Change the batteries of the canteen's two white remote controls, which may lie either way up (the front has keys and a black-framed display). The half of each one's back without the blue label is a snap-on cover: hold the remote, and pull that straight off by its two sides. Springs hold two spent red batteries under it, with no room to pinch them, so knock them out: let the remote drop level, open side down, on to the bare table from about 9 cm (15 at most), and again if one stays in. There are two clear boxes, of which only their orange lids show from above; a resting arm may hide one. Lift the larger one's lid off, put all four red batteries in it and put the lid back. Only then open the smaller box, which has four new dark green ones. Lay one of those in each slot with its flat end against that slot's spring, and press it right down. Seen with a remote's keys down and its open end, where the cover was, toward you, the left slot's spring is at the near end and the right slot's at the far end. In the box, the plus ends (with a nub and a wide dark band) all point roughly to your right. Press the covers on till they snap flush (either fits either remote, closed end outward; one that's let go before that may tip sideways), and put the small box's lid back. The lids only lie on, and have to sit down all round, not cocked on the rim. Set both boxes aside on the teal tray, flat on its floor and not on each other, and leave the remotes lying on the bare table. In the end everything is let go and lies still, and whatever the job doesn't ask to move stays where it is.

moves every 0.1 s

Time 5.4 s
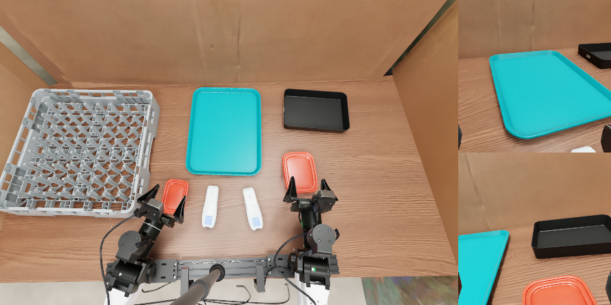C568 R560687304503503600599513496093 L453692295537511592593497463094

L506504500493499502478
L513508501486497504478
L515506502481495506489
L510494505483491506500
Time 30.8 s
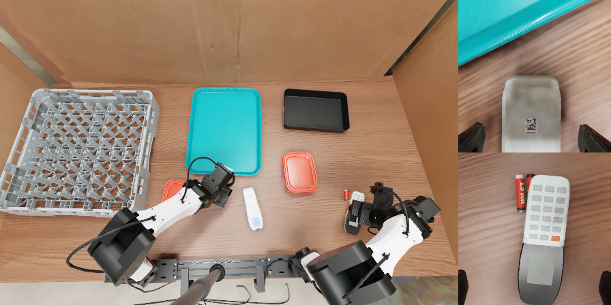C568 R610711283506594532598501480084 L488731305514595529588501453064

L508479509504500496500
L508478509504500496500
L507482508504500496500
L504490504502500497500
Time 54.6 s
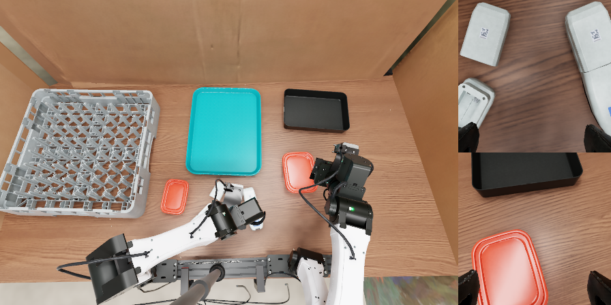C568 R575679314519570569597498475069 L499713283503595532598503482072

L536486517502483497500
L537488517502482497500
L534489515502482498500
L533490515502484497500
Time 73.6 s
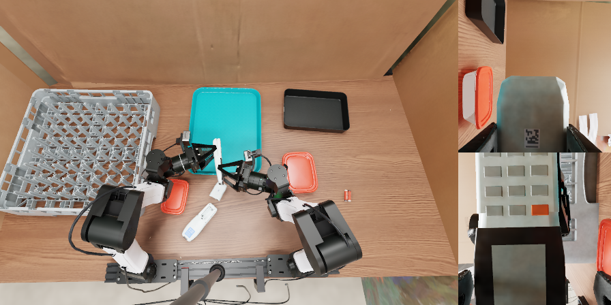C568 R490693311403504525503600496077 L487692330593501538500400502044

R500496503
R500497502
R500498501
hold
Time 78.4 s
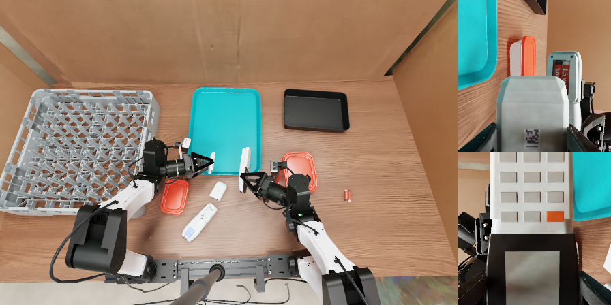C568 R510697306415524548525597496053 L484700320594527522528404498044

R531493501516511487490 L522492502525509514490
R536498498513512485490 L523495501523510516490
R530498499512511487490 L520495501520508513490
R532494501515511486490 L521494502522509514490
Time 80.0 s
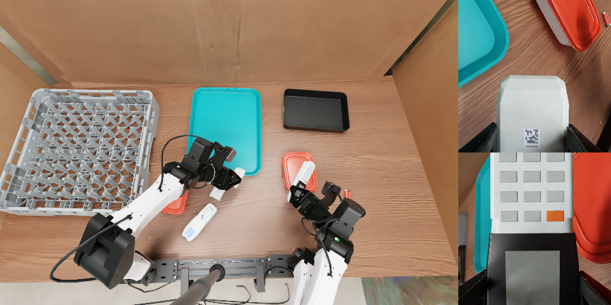C568 R555704298462553576566573482053 L505705309571570508563443447044

R538485498504498477490 L520511500512508517490
R537485500504498478490 L520510500512508516490
R539487499503498477490 L520509501513509516490
R542489498501499476490 L521509501513509516490
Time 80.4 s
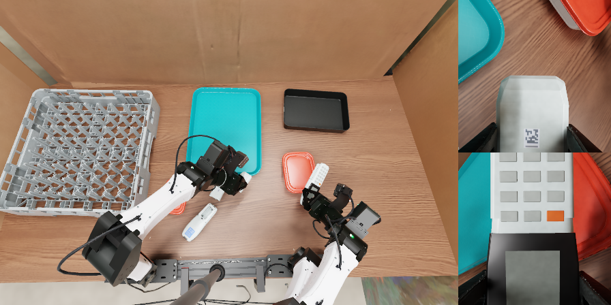C568 R566704296473560575576562478053 L510707306560580508566457438044

R540490498500499477490 L520509501512508515490
R542491497499499477490 L520510500512508515490
R545493495497500479490 L520510501512509516490
R544492496497500480490 L520509501512508515490
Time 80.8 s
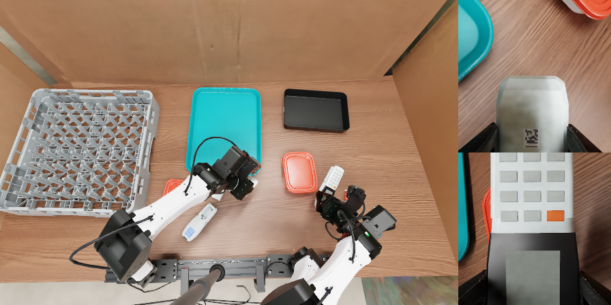C568 R579705294485567573583548473053 L515710303548587509565472429044

R545492495495499481490 L520509501512508515490
R546493494493498482490 L519509500512508515490
R547493494492497483490 L519510501512508514490
R547494493491496485490 L517513501511507513490
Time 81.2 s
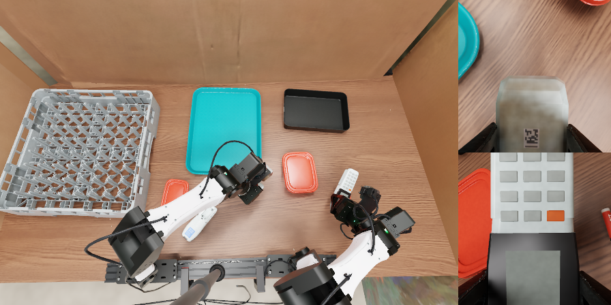C568 R592707291494575566588535468053 L519712301537592512562485423044

R549494493490495486490 L515514502510506511490
R550495492489494487490 L514516502509506510490
R551495492489494487490 L512518503507505508490
R551495491488494488490 L510520503506504506490
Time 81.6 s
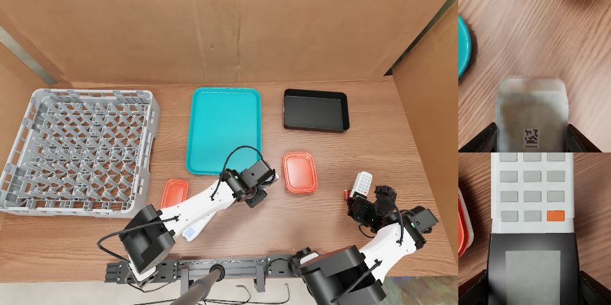C568 R606708289497583556591525468053 L521716300529594515559494419044

R552495490488494488490 L509522503505503505490
R538495493491495490490 L509517503505502503490
R537496493491495490490 L506522500503502504490
R541496492490495491490 L504527499503502504490
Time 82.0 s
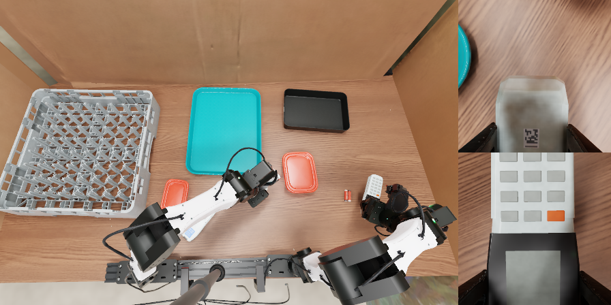C568 R617709286500588547594516469053 L523719302530594518559497419044

R548497491489496491490 L502533498502502504490
R536496493491497492490 L501530496501502505490
R530498493492497492490 L501527496501502505490
R529499494493497493490 L502525497502502504490
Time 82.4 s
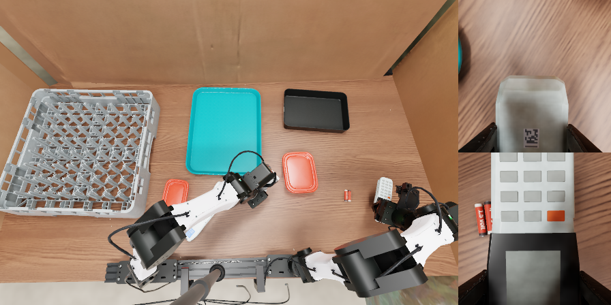C568 R627711284503592538595509471053 L523724302529594518559497419044

R530500495493497494490 L502526497501502504490
R528500495494497494490 L501526495501503505490
R524498495495498495490 L501524496501503504490
R519496496496498495490 L501519496501502504490
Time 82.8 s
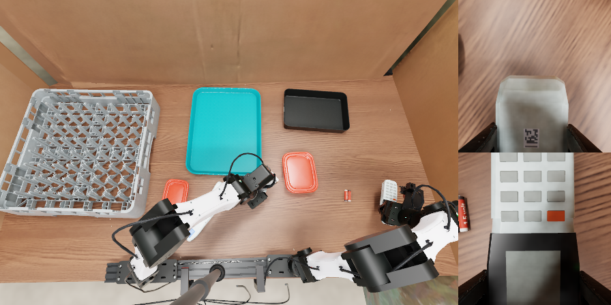C568 R633713283505594533596505472053 L523727302529594518559497419044

R514494498498499496490 L501520496501502504490
R511493500499499496490 L502521496501502504490
R510492501500499497490 L502523496501502504490
R510492501500499497490 L501524496501502504490
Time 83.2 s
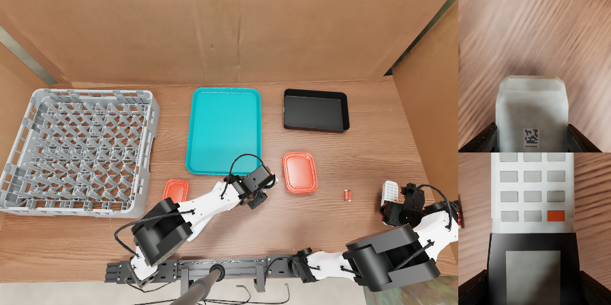C568 R634713283506595531596503473053 L523730302529594518559497419044

R509492501500499497490 L501524496501502504490
R507494500 L501521496501502504490
R504497500 L501518495501502504490
R502499500 L501516496502502503490
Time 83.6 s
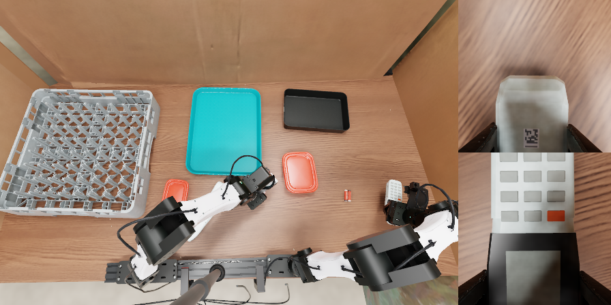C568 R636711283508595532596501474053 L523732302529594518559497419044

L501515496502502503490
L501514496501502504490
L502512496501502504490
L502510497501502503490
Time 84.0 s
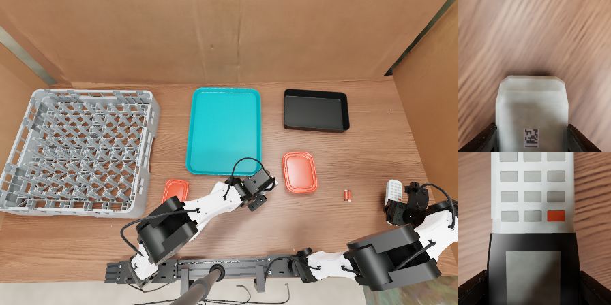C568 R636712283508595531596501474053 L523735301527595517558498418044

L502504500
L502500502
L502500502
L502500502
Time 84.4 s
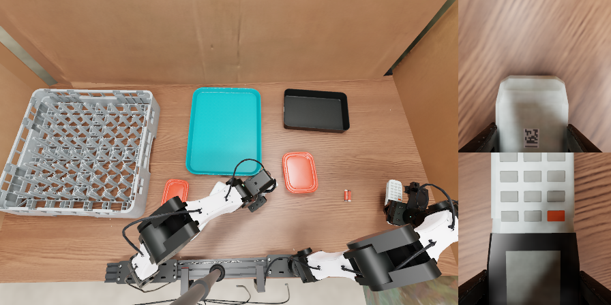C568 R636712283508595531596501474053 L523735300526595518557500418044

L502500502
L502500502
hold
R500500500500500500533 L501500500500500500521
R500500500500500500533 L500500500500500500521
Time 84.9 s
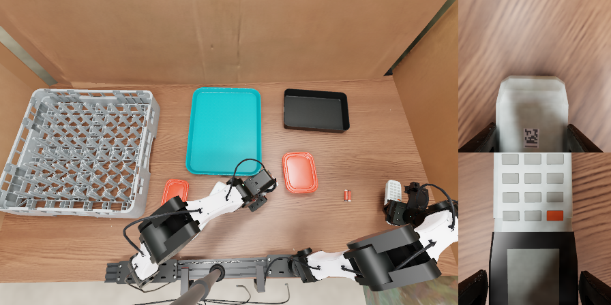C568 R636711283508595531596501474057 L523735301526595518557500418045

R500500500500500500527 L500500500500500500518
hold
hold
hold
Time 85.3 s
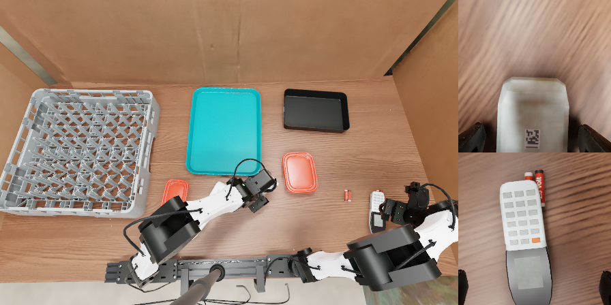C568 R636711283508595532596501474084 L523735301526595519557500418064

hold
L504492502501500498500
L507485504502500496500
L510480505503500495500
L510479506503500495500
L509476505503500495500
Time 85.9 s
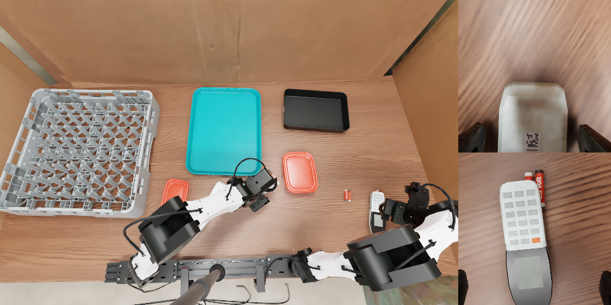C568 R636711283508595532596501474084 L524734302527594519557500418064

L507474504502500496500
L506473503502500496500
L506471503502500496500
L505470502502500496500
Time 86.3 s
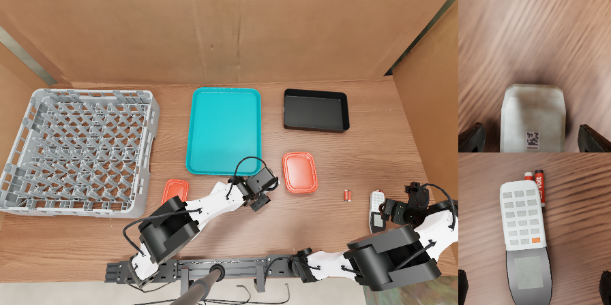C568 R636711283508595532596501474084 L524733302526595519557500418064

L505468502502500495500
L506467503503500495500
L506468503503500494500
L507470503503500494500
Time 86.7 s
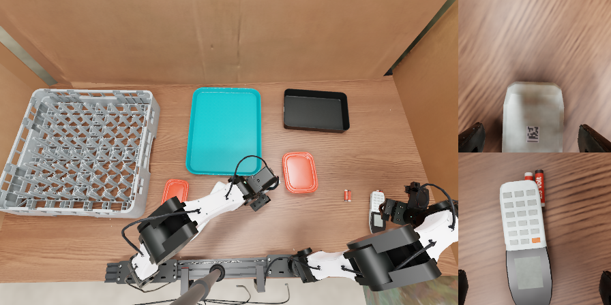C568 R636711283508595532596501474084 L524731302526595518557500418064

L506473503503500495500
L505474503503500495500
L505474502503500495500
L505475502503500495500
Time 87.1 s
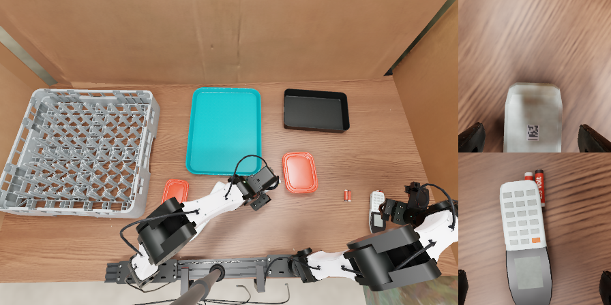C568 R636711283508595532596501474084 L525729302527594519557500418064

L505478502502500496500
L503487501501500497500
L501496500
hold
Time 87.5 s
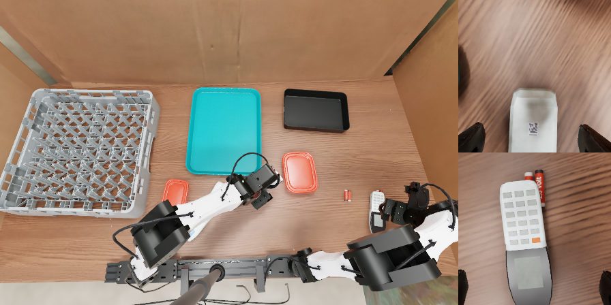C568 R636711283508595532596501474084 L526724303530593521557500418064

hold
hold
L499502499
L499502499
L499502499
L499502499
L499502499
hold
hold
L499502499
L499502499
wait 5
R496513501504496499493
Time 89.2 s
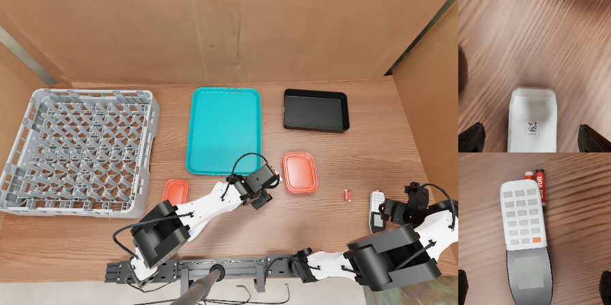C568 R636712283508594532597501474083 L526725303530593521557500418064

R493526503509491497493
R492531507510489498500
R492526512509489498500
R495515513507492499500
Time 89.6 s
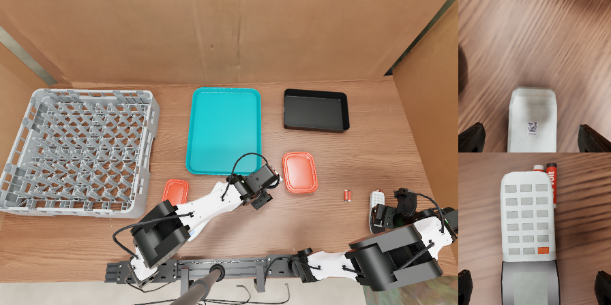C568 R634722283508592539598500481078 L526725303530593521557500418064

R496514513504495500500
R500513514503496499500
R501514513502498500500
R498511511
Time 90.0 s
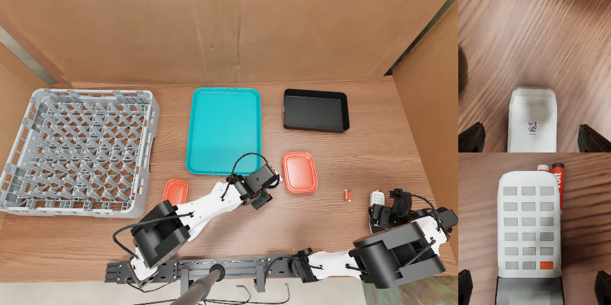C568 R635727285508591540599499483078 L526725303530593521557500418064

R498508511
R499507511
R499508511
R498508510
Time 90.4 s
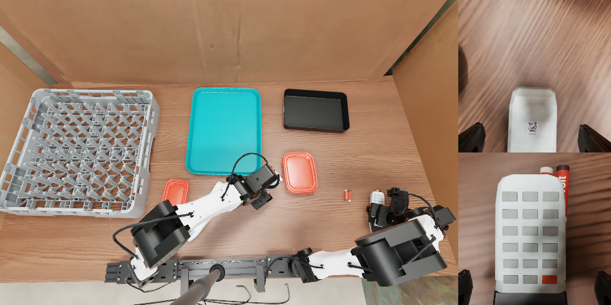C568 R635729286507591541599499485078 L526725303530593521557500418064

R499508510
R499508510
R499506508
R499503507
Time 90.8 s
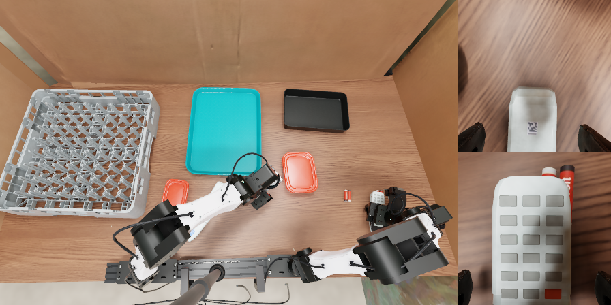C568 R634732288507591541599500484078 L526725303530593521557500418064

R499501506
R500500506
R500500506
R500500506
R500500505
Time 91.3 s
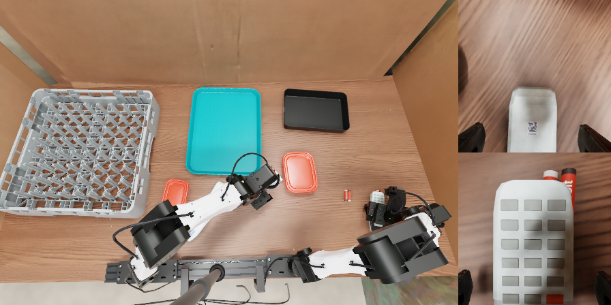C568 R634732288506591541599500484078 L526725303530593521557500418064

R500500504
R500499503
hold
hold
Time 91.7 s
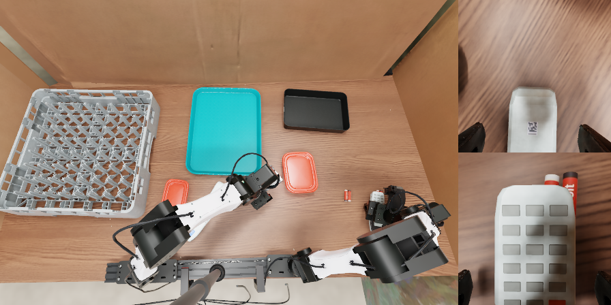C568 R634732289506591541599500484078 L526725303530593521557500418064

hold
hold
R501499500501499500460
R501499500501499499460
R501499500500499499460
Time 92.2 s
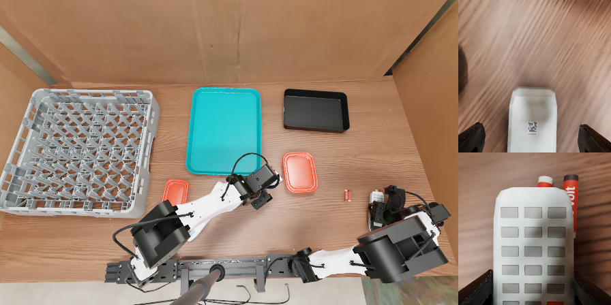C568 R634732289506591542599501484046 L526725303530593521557500418064

R501500499500500499460
R500500499500500500460
R500500499500500500460
R506491501501500497490
R512481504502500495490
R511474504502500495490
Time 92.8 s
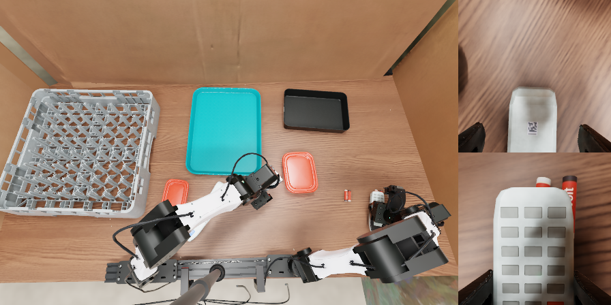C568 R634732289506590542599500484046 L526725303530593521557500418064

R511467503502500495490
R502457507505500495490
R494449511508501496490
R492451513509501496490
